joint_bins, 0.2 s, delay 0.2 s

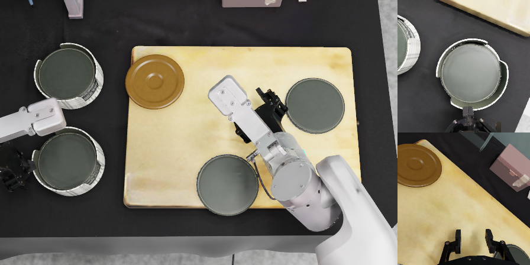R joints -5 59 -19 -113 26 33 3, 456 -267 61, 73 23 -64, 56 -74 37, 39. L joints -96 43 124 -112 -87 46 8, 340 108 44, 11 -24 -97, -90 -43 0, 0. Camera 157 -201 873, 29 3 -96, 3 -100 -2

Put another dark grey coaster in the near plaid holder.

135 115 138 138 142 145 122 147 128 128 128 128 128 128 128 0
